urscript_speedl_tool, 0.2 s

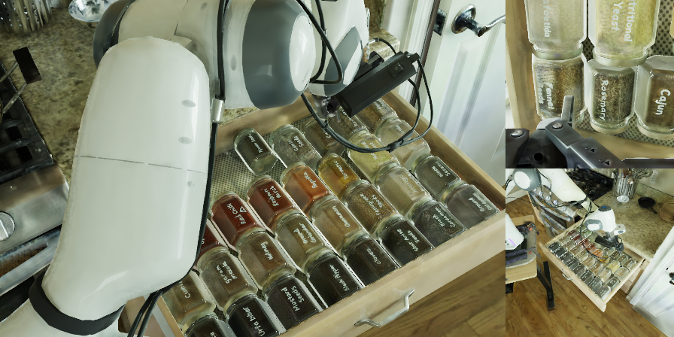R 193 848 921, 23 94 24, -82 32 -46, 78. Camera 852, 0 74 67, 100 0 0

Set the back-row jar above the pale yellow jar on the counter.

speedl(in_tool([0.015, -0.010, 0.048, 0.16, -0.02, -0.01]), a=5)
rq_move(28)
